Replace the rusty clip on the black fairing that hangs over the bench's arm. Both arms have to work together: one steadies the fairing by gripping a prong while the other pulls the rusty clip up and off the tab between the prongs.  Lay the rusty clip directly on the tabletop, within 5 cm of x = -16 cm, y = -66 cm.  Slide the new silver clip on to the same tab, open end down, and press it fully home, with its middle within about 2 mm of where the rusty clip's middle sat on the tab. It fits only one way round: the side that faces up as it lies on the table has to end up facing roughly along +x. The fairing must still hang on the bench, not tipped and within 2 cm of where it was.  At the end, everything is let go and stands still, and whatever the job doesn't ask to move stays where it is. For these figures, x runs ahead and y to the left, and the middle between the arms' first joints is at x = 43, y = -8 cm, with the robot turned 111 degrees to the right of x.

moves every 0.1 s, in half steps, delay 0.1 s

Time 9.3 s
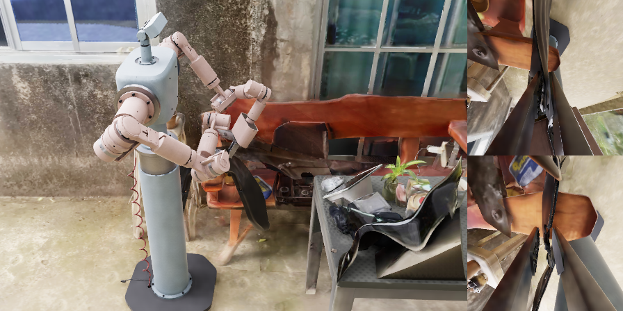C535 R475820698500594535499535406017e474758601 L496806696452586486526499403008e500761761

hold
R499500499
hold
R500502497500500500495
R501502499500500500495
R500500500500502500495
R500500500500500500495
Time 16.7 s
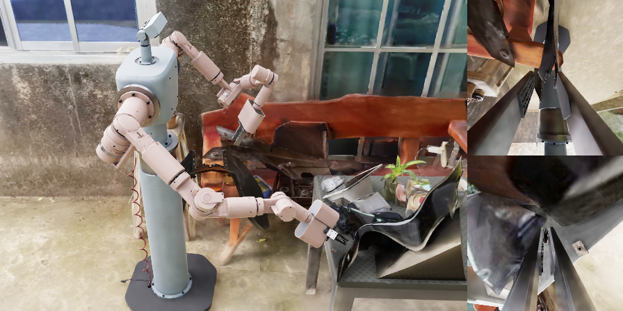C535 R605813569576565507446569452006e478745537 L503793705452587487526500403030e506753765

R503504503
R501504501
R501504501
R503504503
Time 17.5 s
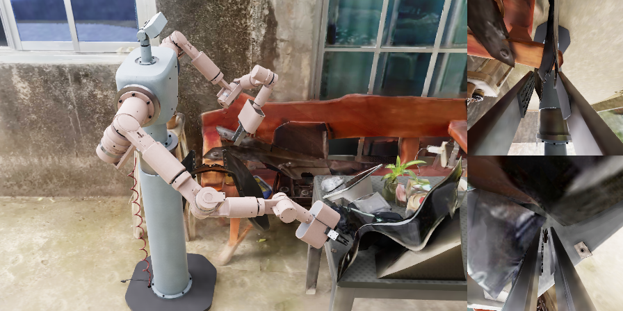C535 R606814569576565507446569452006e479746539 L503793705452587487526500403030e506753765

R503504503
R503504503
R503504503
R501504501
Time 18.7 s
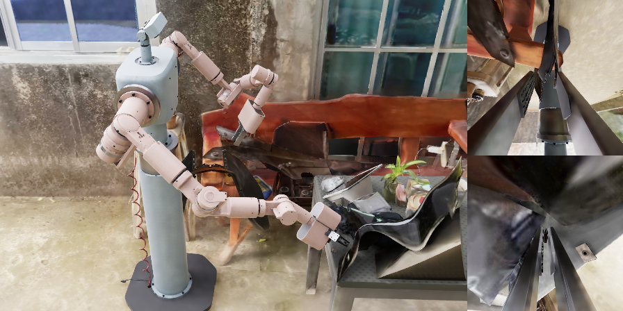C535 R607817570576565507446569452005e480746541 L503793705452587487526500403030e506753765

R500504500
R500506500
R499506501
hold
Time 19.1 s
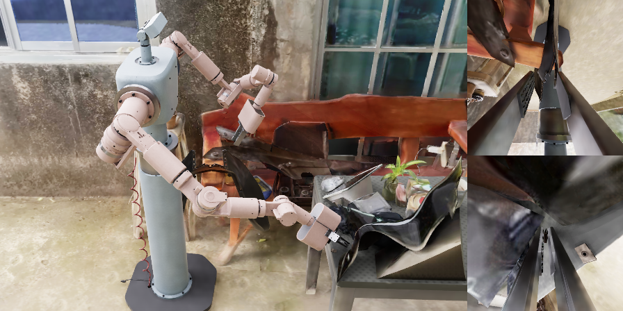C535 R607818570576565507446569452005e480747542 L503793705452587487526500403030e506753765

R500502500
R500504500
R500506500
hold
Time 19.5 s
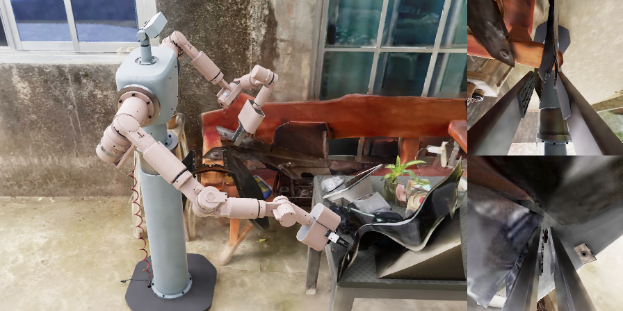C535 R607818570576565507446569452005e479747542 L503793705452587487526500403030e506753765

R499502501500500500514
R500500500500500500509
hold
hold
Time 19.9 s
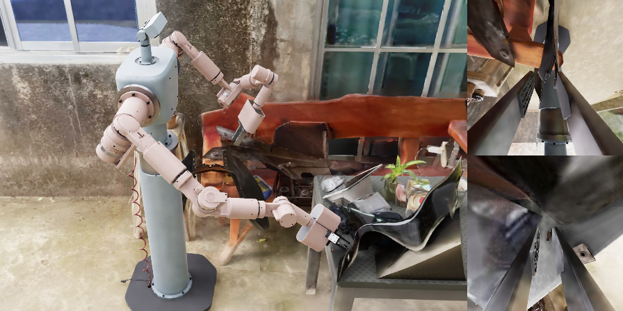C535 R607818570576565507446569452015e479747542 L503793705452587487526500403030e506753765

hold
hold
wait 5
R484480498
R470460498
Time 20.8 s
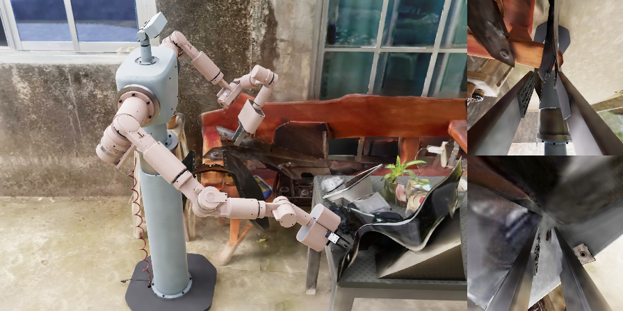C535 R606817571576564508445570454015e479746541 L503793705452587487526500403030e506753765

R476474492484492504500
R487494490473484509500
R492500494473482512506
R494498497473484512506
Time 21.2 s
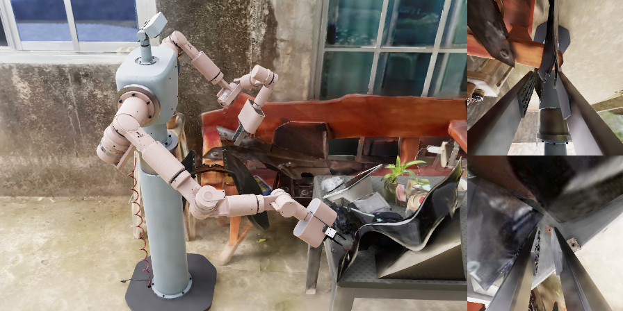C535 R602814569571570504447556436019e480742538 L503793705452587487526500403030e506753765

R494500497473484512505
R496500499474482511500
R499498499486490505500
R497498500486492505500
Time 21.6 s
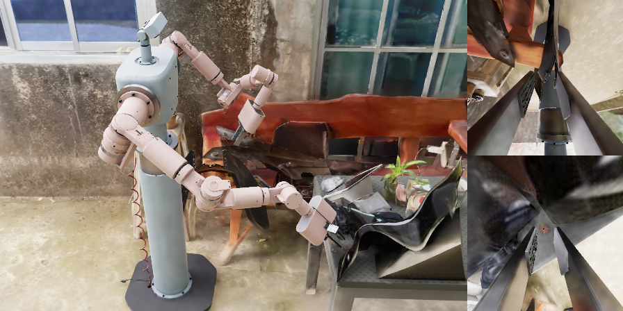C535 R601814569567575500451544425022e483738540 L503793705452587487526500403030e506753765

R494500497480488508500
R497498500484488507500
R497500500486490505505
R496500499484490507505
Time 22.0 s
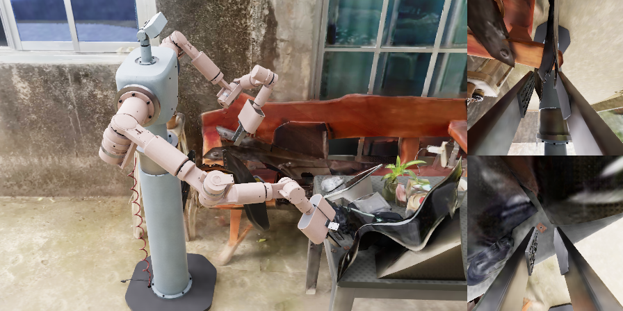C535 R600814568563578496455531416025e485736543 L503793705452587487526500403030e506753765

R496500499483490508500
R499498499489494505500
R499498501489494505500
R497500500484490507500
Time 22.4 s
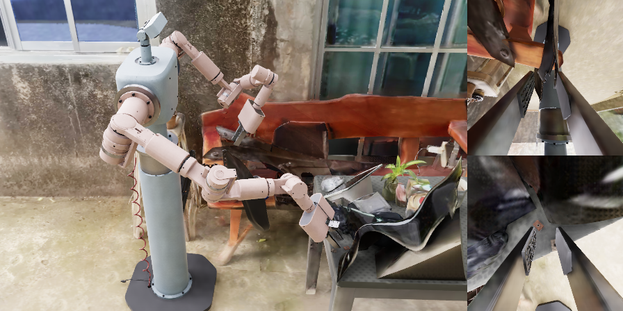C535 R599815567559580491459520411027e488734546 L503793705452587487526500403030e506753765

R497500500483488505500
R497500500489492503500
R496500499489494505505
R496502496484490507505
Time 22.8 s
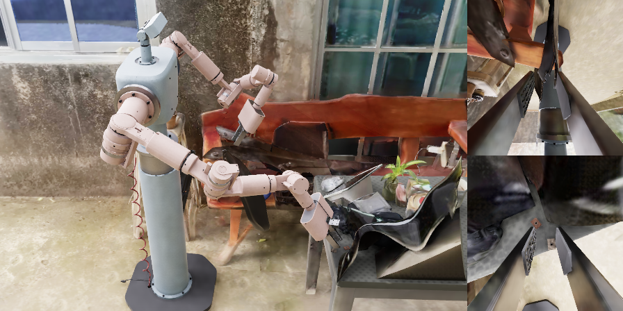C535 R598815567556581486466508406030e489732549 L503793705452587487526500403030e506753765

R497500500484490507500
R497500500489494505500
R500498503494496503500
hold
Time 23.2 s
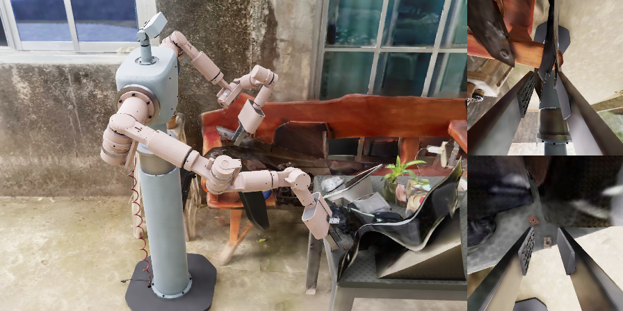C535 R598815567555582483470500405031e491731552 L503793705452587487526500403030e506753765

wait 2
R500502497
R501504499
R501504499
R501504499
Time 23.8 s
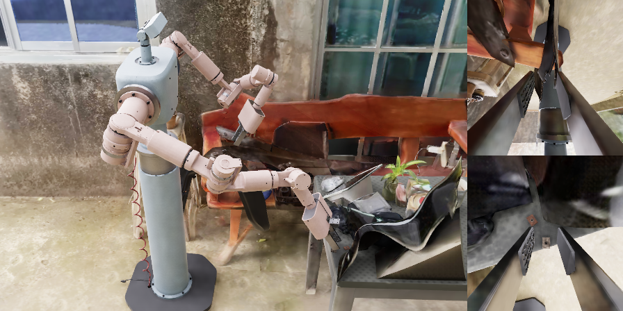C535 R598815566554582483470499405031e491731552 L503793705452587487526500403030e506753765

R501504499
R503506500
R503504500
R503504500
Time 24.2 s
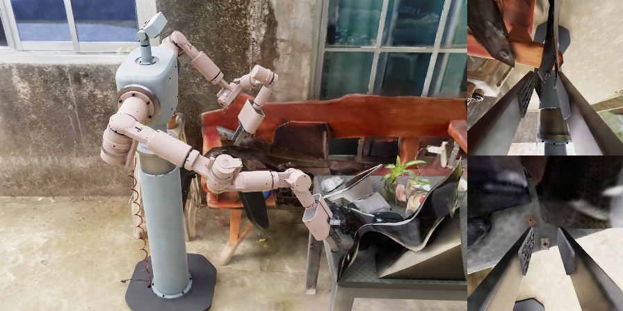C535 R599816566554582482470499404031e491731553 L503793705452587487526500403030e506753765

R501504499
R500506500
R501506499
R501506499
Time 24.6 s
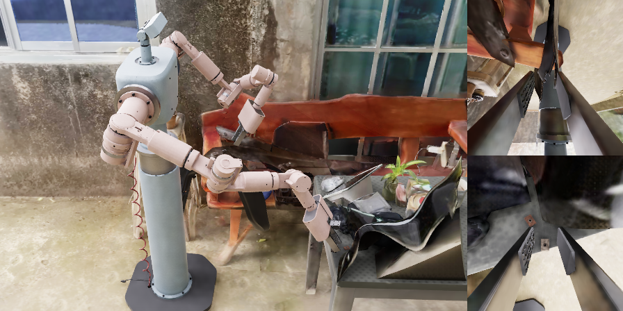C535 R599817565554582482470499404031e491731554 L503793705452587487526500403030e506753765

R503504500
R500504500
R500504500
R501506499
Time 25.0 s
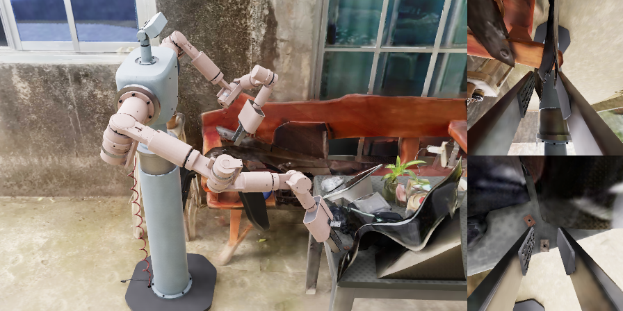C535 R599818565554582482470499404031e491731554 L503793705452587487526500403030e506753765

R501504499
R503504500
R503504500
R501506499501502499500
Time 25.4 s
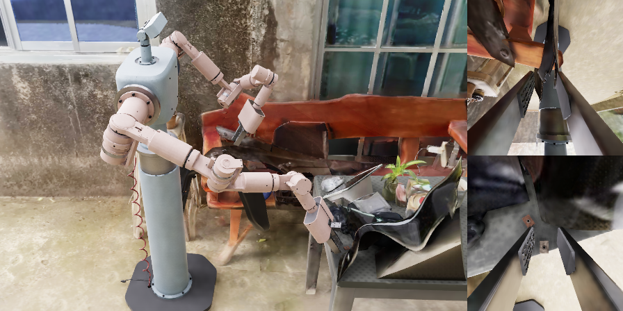C535 R600819565554582482470499405031e491732555 L503793705452587487526500403030e506753765

R501506499
R501506499
R500504500
R500504500
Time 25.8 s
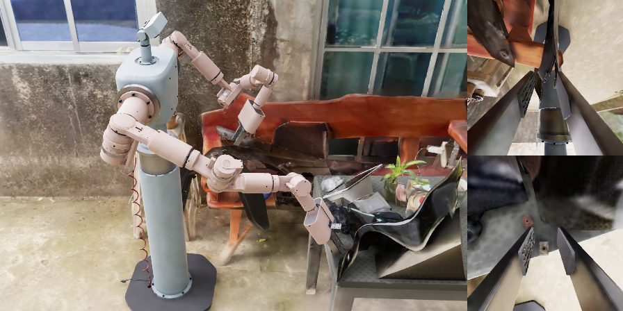C535 R600820565555582482470500405031e491732556 L503793705452587487526500403030e506753765

R500506500
R501506501
hold
R500502500
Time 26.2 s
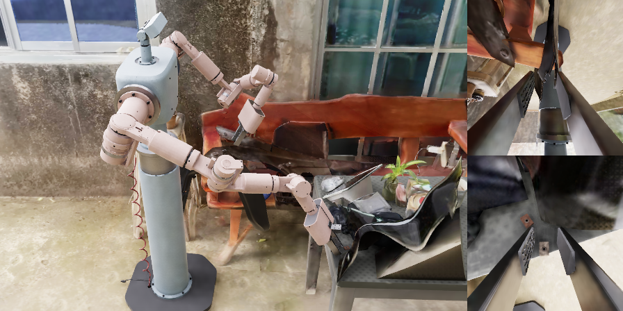C535 R600821565555582482470500405031e491732556 L503793705452587487526500403030e506753765

R500504500
R500504500
R499506501
R500506500
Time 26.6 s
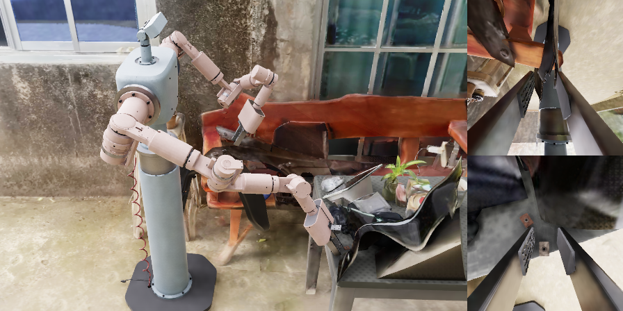C535 R600821565555582483470500405031e491733557 L503793705452587487526500403030e506753765

R500506500
R500500500
R500500500
hold
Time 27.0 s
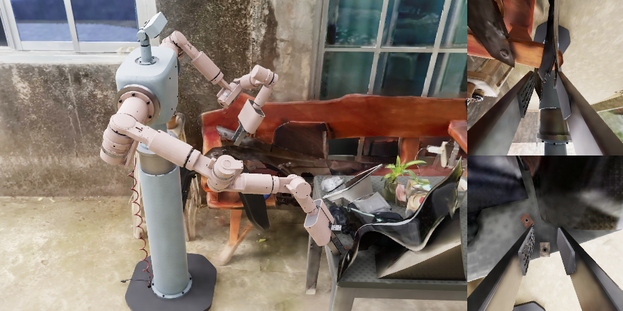C535 R600821565555582483470500405031e491733557 L503793705452587487526500403030e506753765

R499500501
R497498500
hold
hold
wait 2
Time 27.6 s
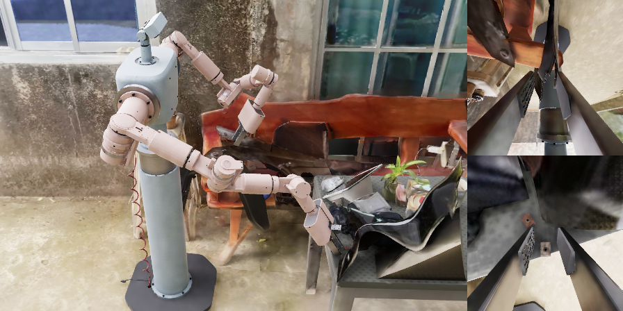C535 R600821565555582483470500405031e491733557 L503793705452587487526500403030e506753765

hold
R500502500
R501502501500500500495
R500500500500500500495
R500500500500500500495
R500500500500500500495
R501500501500500500495
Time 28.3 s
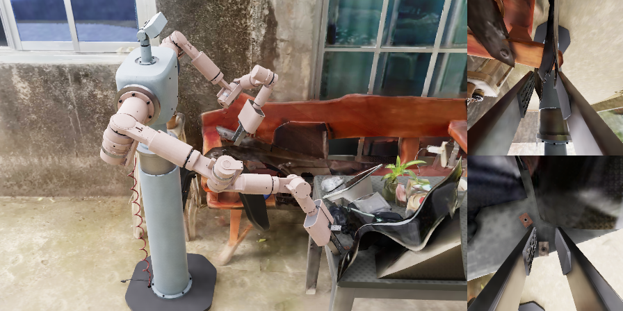C535 R600822565555582482470500405023e491733557 L503793705452587487526500403030e506753765

R500500500500500500495
R500500500500500500495
R500500500500500500495
R500500503500500500495
